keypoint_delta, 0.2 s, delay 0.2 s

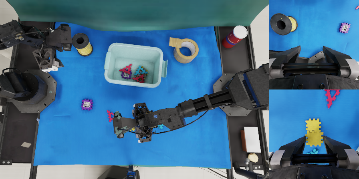R 33 760 13, -17 98 -5, -14 2 99, 44. L -273 634 265, 20 98 3, 14 0 -99, 60. Camera 819, 2 98 21, 100 -2 0

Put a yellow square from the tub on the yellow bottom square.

R479520491492501511497499497 L500500500501500496499500504
